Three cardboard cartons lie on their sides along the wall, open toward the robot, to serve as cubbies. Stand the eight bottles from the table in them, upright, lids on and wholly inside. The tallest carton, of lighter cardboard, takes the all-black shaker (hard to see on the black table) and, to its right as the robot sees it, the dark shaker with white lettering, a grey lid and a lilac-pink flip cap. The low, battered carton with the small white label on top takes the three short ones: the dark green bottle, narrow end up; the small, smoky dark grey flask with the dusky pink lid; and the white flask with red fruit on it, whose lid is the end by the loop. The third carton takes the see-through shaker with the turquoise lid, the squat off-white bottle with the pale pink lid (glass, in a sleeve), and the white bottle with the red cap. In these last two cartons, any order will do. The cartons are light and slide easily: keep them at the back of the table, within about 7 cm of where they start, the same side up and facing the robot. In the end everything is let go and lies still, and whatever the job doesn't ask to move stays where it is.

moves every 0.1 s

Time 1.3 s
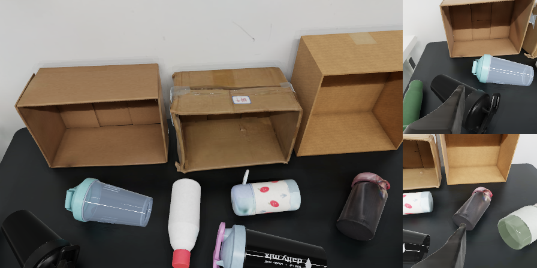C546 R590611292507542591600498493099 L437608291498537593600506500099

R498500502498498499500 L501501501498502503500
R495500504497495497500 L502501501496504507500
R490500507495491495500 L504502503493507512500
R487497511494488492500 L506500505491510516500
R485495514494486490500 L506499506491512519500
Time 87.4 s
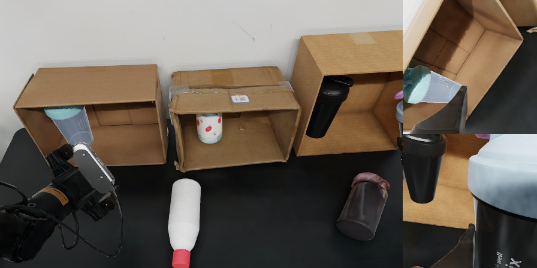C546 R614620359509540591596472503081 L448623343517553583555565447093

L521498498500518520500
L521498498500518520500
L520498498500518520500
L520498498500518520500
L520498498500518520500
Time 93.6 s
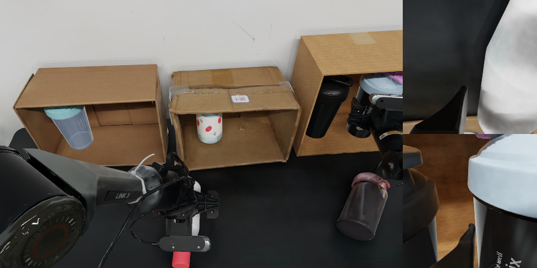C546 R606630399514513598599500485081 L488651336498592540400497502093

L501500503
L501499503
L501499503
L500500503
L500500502
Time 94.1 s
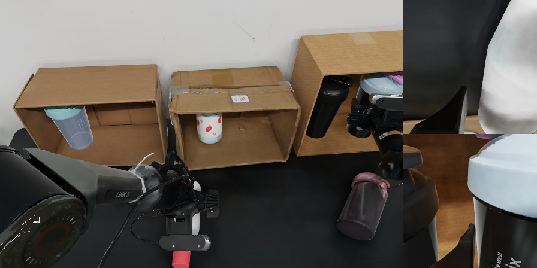C546 R606630399514513598599500485081 L489651337499592540400498502093

hold
hold
hold
hold
R501500500500500500517 L499500500500500501460
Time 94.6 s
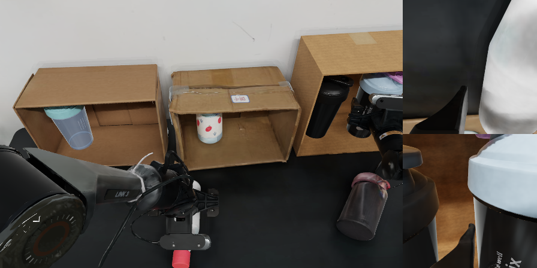C546 R606630399514513598599500485082 L489651337500591540400499502086

R501500500500500500517 L500500500500500501460
R500500500500500500513 L500500500500500500469
R500502499 L500500500500500500487
R500503499 L500500499500500500487
R500503499 L500500499500500500487
R500503499
R499503491
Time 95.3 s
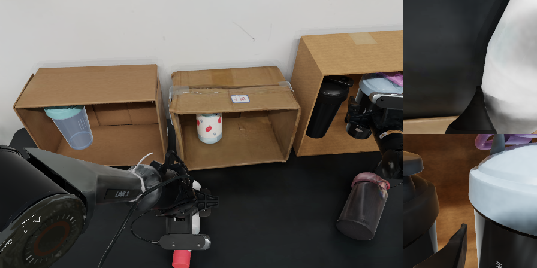C546 R606629399514512598599500485097 L489651337500591540400499502062

R498503484
R496504473498500501500 L500489499
R495504466497500501500 L499477499501499500490
R494502463494500502500 L499467499503496497490
R494500463493501503500 L498459501505492494490
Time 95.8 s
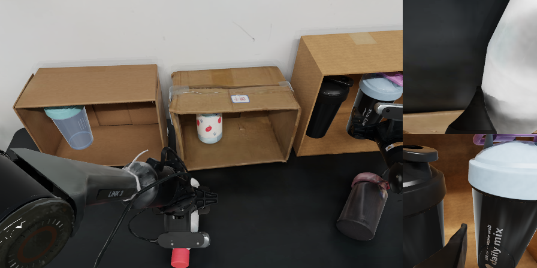C546 R605629388515516598599500485097 L488646336499591541400499500062

R493499466490501505500 L498464505505487489490
R493501469487501507500 L496473508504483486490
R494504472484501509500 L495482510504480484490
R494507474482501509500 L495485513504479482490
R494509476482502509500 L497485515505479480490
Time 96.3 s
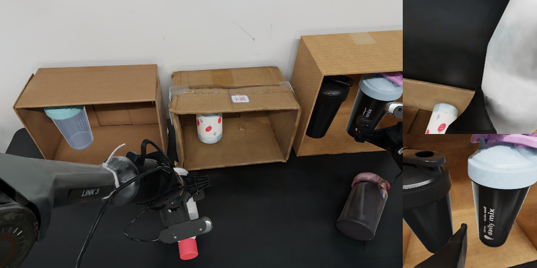C546 R603627378514530594599504484097 L485641338502590543403513478062

R493510476481502509500 L498484517505480480490
R493510476481502510500 L498483517505481480490
R493509476481502510500 L498483516505481480490
R493509476481502509500 L498483515505482479490
R493510476481502509500 L498484515505482478490
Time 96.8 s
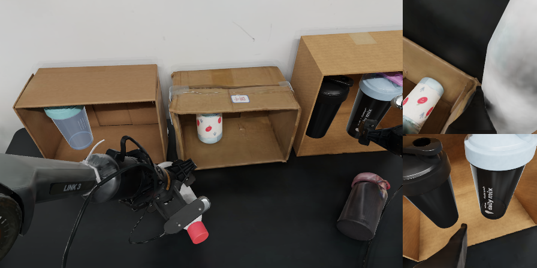C546 R601626369512554583597512479097 L482640342510587548420536452062

R493510476481502509500 L498483516505482478490
R492508477482503509500 L499483516505482478490
R492506478482503508500 L500482516505483477490
R492504479482503507500 L501482517505483476490
R491503480482503507500 L500481518505483476490
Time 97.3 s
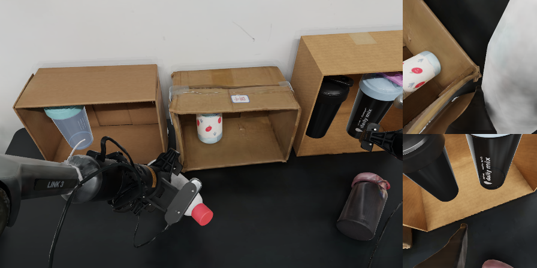C546 R598628361508573568595515473097 L480640345519583553445554436062

R490503479482504507500 L500480518505483475490
R490503479482504507500 L500480518504483475490
R490503478482505506500 L500481517504484475490
R491503478482504505500 L499481517504485475490
R490502478482505505500 L498482516503485475490
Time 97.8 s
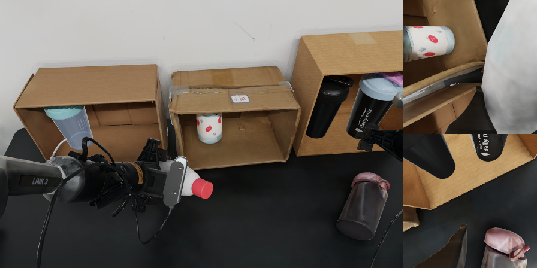C546 R595627353505587550591516463097 L477637350528575559479565427062

R490502478482505504500 L497482515503485475490
R490502478482505504500 L498482514503486475490
R490502478481505504500 L497482513503486474490
R490502477481505504500 L496482513502486474490
R490503477481506504500 L495482513502486474490
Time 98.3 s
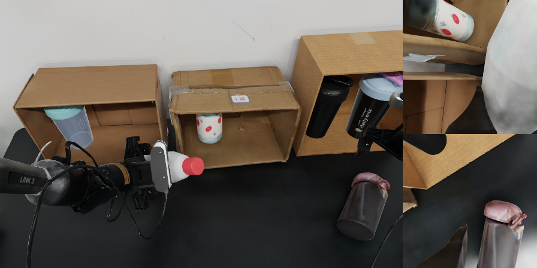C546 R591626346502596530589512455097 L474636353536567565514565425062

R489506476480506504500 L495482513502486474490
R489507476480506504500 L495482512502487474490
R488507475480506504500 L494482513502487473490
R492507481485505503500 L497483511503491480490
R493508483486505503500 L497483511503492482490
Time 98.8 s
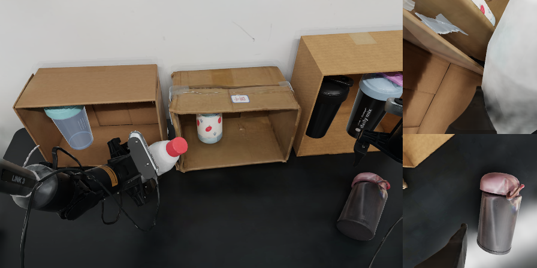C546 R587626339500600510585505448097 L471635355541559570544554428062

R493510484488504503500 L497484511503493483490
R493510484488504503500 L497484511503492483490
R494509487490503502500 L499484509504495487490
R495509490492502501500 L499484509504495488490
R496511491493502501500 L498484510504495487490
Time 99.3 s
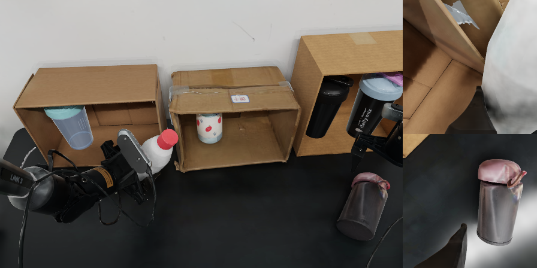C546 R586627336498600502583503445097 L469635356543555572557545431062

R496512491493502501500 L497484511504494486490
R496513491493502501500 L497483510504494486490
R497512491494502501500 L498483509504495488490
R498510492494502501500 L500483508505497491490
R498508492495502501500 L501483508505498494490
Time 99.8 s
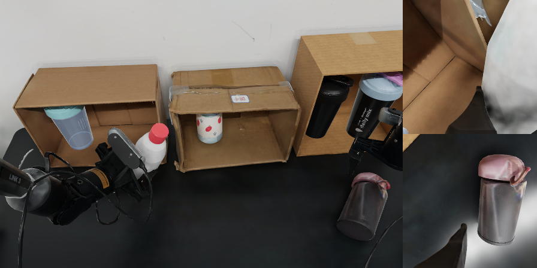C546 R585629336497600499583502444097 L467635357544552573566537434062

R499508492495502500500 L502483507506499495490
R499507493495501500500 L502484507506499496490
R499507493495501500500 L502484507506499496490
R499505493496501500500 L501486506505499497490
R499503496 L500489505504499498490
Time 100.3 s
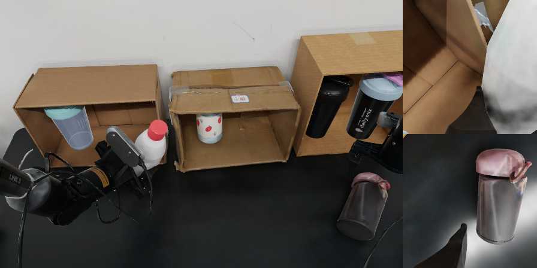C546 R585631334496600496582501443097 L468633358545548575568537436062

R500501498 L500492504
L500494503
L500495502
L500497501
L500498501
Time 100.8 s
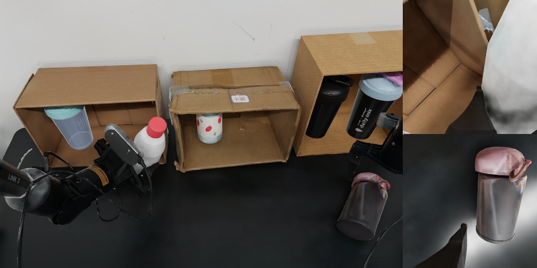C546 R585631334496600495582500443097 L468631359545547576568537437062

hold
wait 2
L498501502498498496490
L496503504497496492490
L493507507495493485490
L492512509494491481490
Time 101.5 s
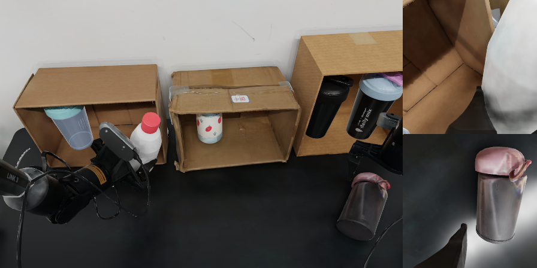C546 R585631334496600495582500443097 L466631360545544578573532440062

L491520513493490479490
L491523515493489478490
L492522522493491482490
L492520527494493485490
R500504500 L494514535495495490490
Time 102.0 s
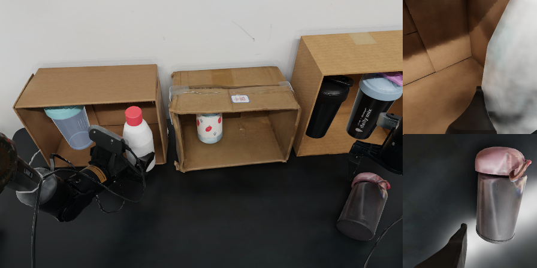C546 R585631334496600495582500443097 L463637368545539581586507449062

R499509500 L496511538496497494490
R499515500 L498509539496498497490
R499518501 L498509539496499498490
R499522504 L499507539496500499490
R499522504 L500507536497500500490
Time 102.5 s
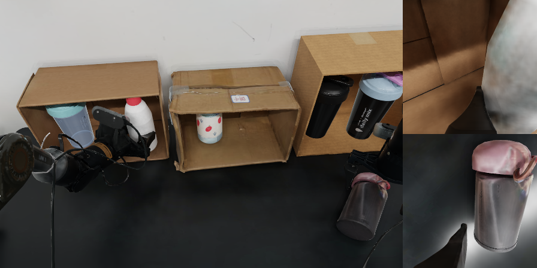C546 R585637332497600493582499442097 L461639386544538582588500452062

R499518504 L500507526
R498518503 L500506521
R498518504 L501506518
R498518503 L502506517
R498513503 L502506512
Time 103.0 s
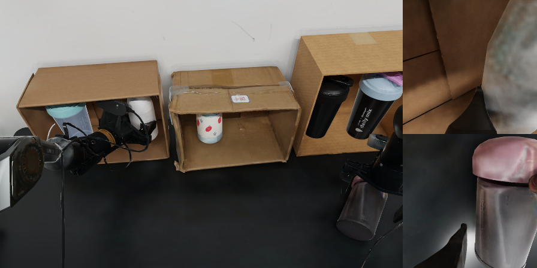C546 R585645332497600493582498442097 L461639395544538582588500453062

R499510503 L501508507
R499509504 L501509503
R499510503 L501511501
R499510503 L501511501
R499509503 L501511501
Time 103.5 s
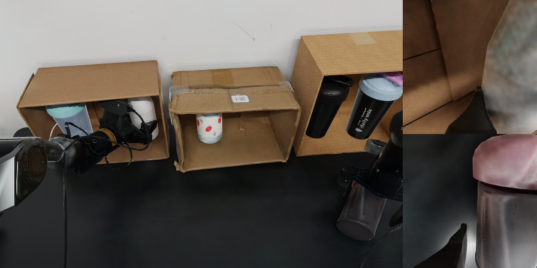C546 R585649332497600493581499442097 L461641397544538581588500453062

R499509503 L501510501
R498506503 L502508501
R498504503 L502507501
R499501503 L501505501
R499501502 L501505500
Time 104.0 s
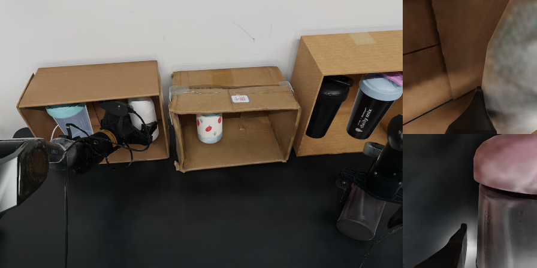C546 R585650332497600493581499442097 L461642397544539581588500453062

R499501502 L501505500
R499500503 L502505500
R499500502 L501504500
L500503500
hold
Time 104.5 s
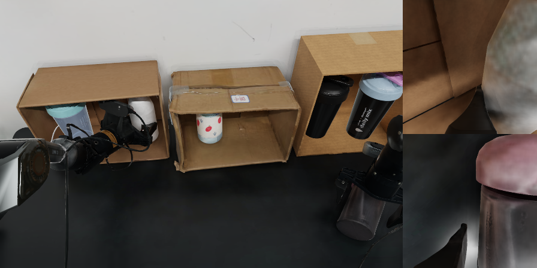C546 R584651333497600494582499442097 L460643397543539581588500453062

hold
hold
hold
R500500500500500500460 L501500500500501500517
R500500500500500500460 L501500500500501500517
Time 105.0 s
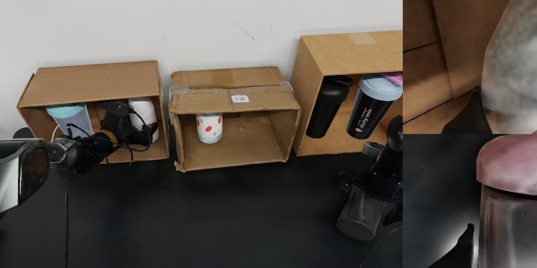C546 R584651333497600494582499442083 L461643397543539581588500453066

R500500500500500500469 L500500500500501500513
R500500500500500500486 L499506497
R500500500500500500486 L498509496
R501500500500501500486 L498508496
L498508497
L493507486
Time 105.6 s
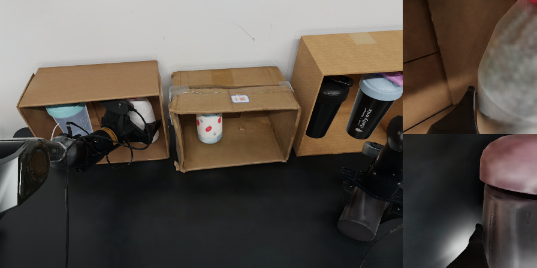C546 R584651333496600494582500442066 L461642397545538581588500452078

L488506476
R500494500 L484502466498499500500
R500489500 L481495463500498500500
R500485500 L482492463501497500500
R499476502502499500490 L484491463501495500500
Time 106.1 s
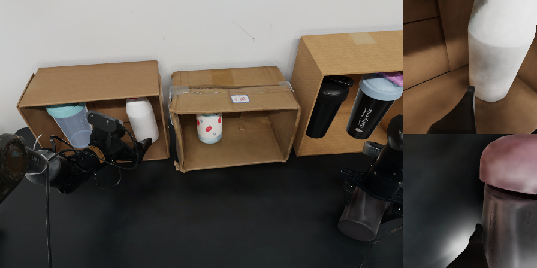C546 R584650332496600494582499442066 L456643383544542580588498453078

R498469504503499500490 L485492461499494501500
R498471505503499500490 L488493469499495501500
R493472509506497500490 L483494473495492504500
R488472514510496499490 L477495475491488507500
R481475519516493499490 L470496473487484509500
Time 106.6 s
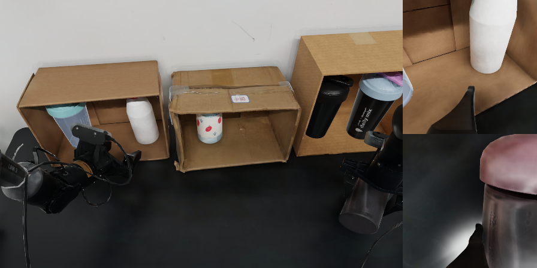C546 R582642333496600497583501444066 L452640371536547580591498460078

R477479522520492500490 L467499472483483510500
R477483522522491500490 L466501469482483510500
R478485522523491501490 L467502466481483510500
R479484520524491502490 L467502465480484509500
R480483519525491502490 L466501465479484509500
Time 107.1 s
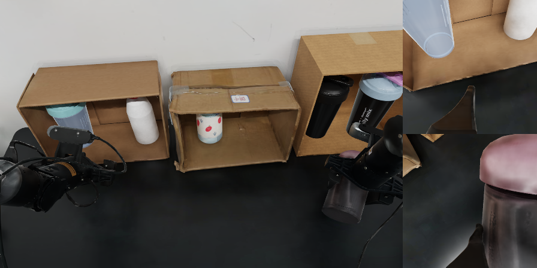C546 R573639338494597522589515457066 L437638358508570571599505484078

R482482517525492503490 L465500465479486507500
R483482516524492503490 L464501465478487506500
R487483515519494502490 L473501473483490504500
R489483514519495501490 L470499475484491502500
R490482513520496500490 L468496476484492501500
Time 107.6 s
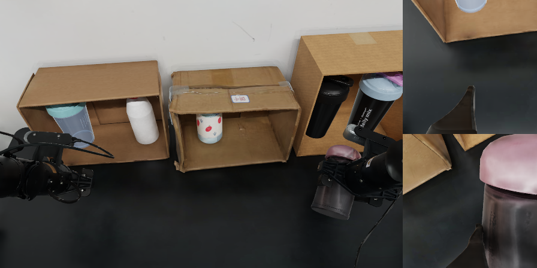C546 R567637339488590542592526469066 L425638346493586551599510497078

R491482513520496500490 L470495478485493500500
R489480513520497499490 L470495476485493498500
R487479513520498498490 L468495475484494497500
R486478512520499497490 L467495475484494497500
R485478513520500495490 L467494474484495496500
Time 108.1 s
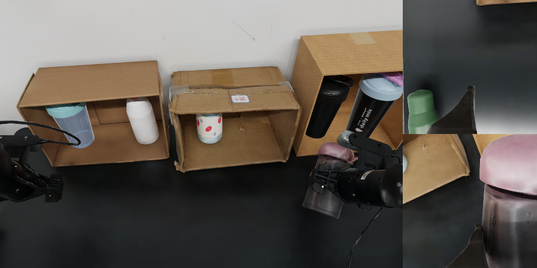C546 R563635340487582557593530478066 L413636337491594533600509504078

R485478513520501493490 L466494473484495495500
R484478513519501493490 L466494472484496494500
R482481514519501492490 L466496471483496494500
R481484514517502491490 L467499470482496493500
R480486514517502491490 L467500469482496493500
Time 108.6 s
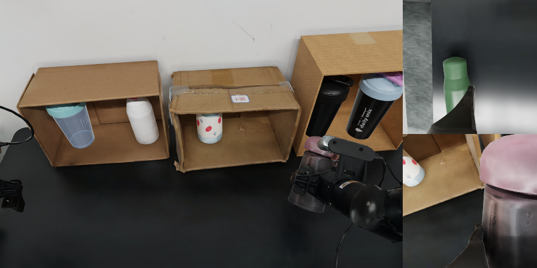C546 R555632341495569572596524484066 L397633326495599511599503512078

R480487516517502491490 L468500470483496493500
R481486519517503492490 L471500473484497494500
R482484520516503493490 L475500476486498495500
R484484519514502494490 L480500480488499495500
R486485519513502495490 L486504484489500496500
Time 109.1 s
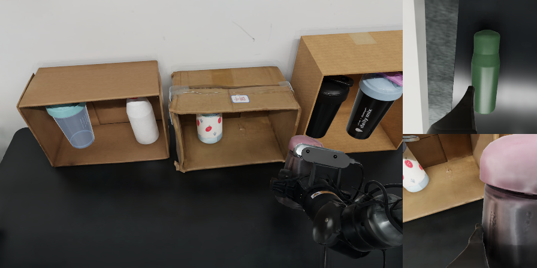C546 R548633344504559581598515484066 L386632318501600495598500517078

R487487518512502495490 L491507488491500497500
R487487517512502496490 L495508490492500497500
R488486516511502497490 L496507492493500498500
R489486515511502497490 L496506493494500498500
R490486515510501497490 L496506493494500498500
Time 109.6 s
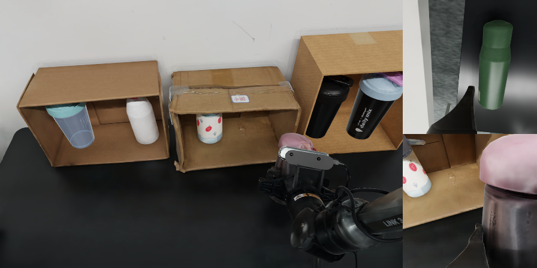C546 R545635347509552585598510484066 L383634316503599488599500517078

R490486514510501497490 L496507493494499498500
R491486513510501498490 L496506493495499498500
R493485511509501499490 L498505494496499498500
R495484510507501500490 L499503495497500498500
R496484509506501501490 L500502496497500498500
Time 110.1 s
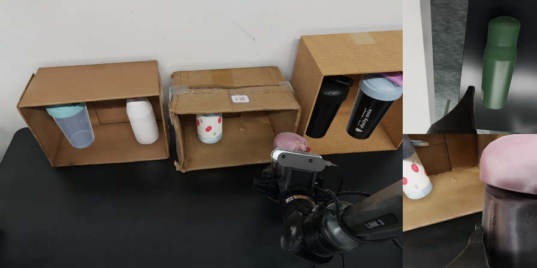C546 R543635349511549587598508483066 L382635315503599485598499518078

R496484509506500501490 L500502496497500499500
R496484509506500501490 L500502496
R496484509506500501490 L500502497
R496486508506500500490 L500501498
R497489505504500500490
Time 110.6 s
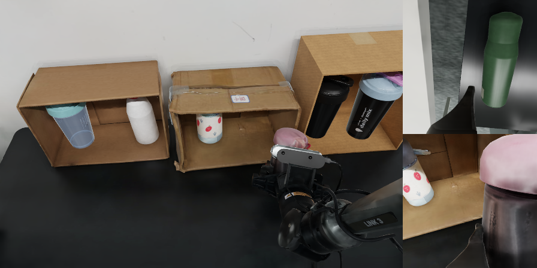C546 R543633350511546588598509483066 L382635314504598482598499518078

R498493503
R498497501
R498498500
R499498500
hold
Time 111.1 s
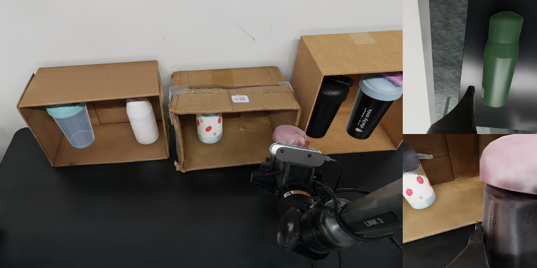C546 R542632351511545589598509483066 L382635314504598482598499518078

hold
hold
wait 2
R496502506503500498490
R491504511506501496490
R485508521511502493490
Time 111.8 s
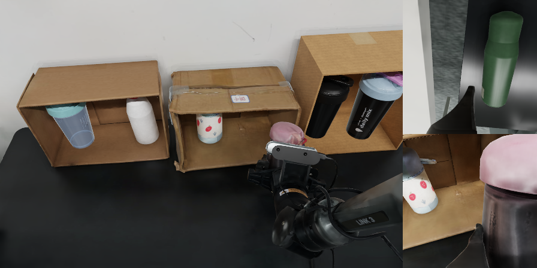C546 R540631354512540591598508483066 L382635314504598482598499518078

R481513527513503490490
R484514532514503491490
R488512535513502492490
R495508539510502494490
R498504542507501495490
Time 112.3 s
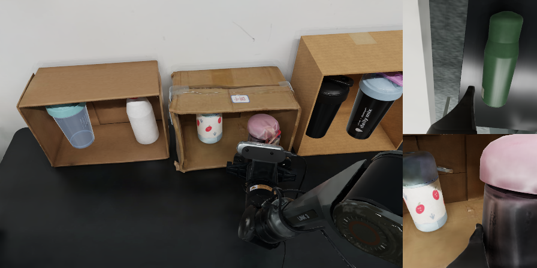C546 R532635366515524596599502484066 L382635314504598482598499518078

R503502532504501497490
R504503533504501497490 L500505500
R502506536504500498490 L500509500
R501508529503500498490 L500509500
R502507531504500498490 L500514499
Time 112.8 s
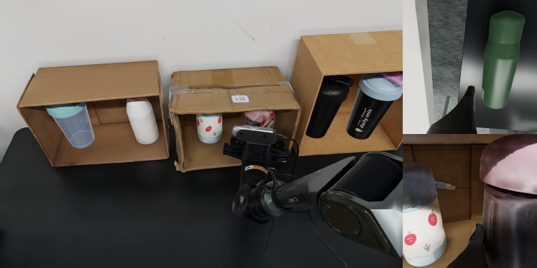C546 R532635381517514597598501483066 L382637314505598482598499518078

R502507532505501498490 L500518499
R502506527504500498490 L501517498
R504505523503500498490 L501520498
R504505519503500499490 L501522497500499499500
R503505517503500499490 L501523497
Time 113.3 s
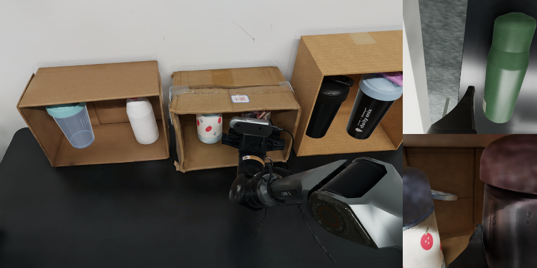C546 R532636391517507598598501482066 L382644314505598481598498518078

R503505511 L501516498
R503507507 L501513498
R503507504 L501512498
R503508504 L502513498
R503508504 L502513498
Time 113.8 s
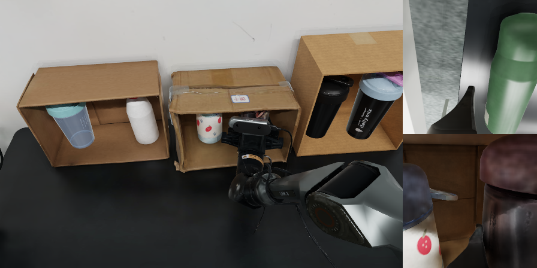C546 R531637393517506598598501483066 L382648313505598481598498519078

R503508504 L502512498
R503508504 L502512498
R503508503 L502511498
R503507503 L502508498
R503506502 L502505498
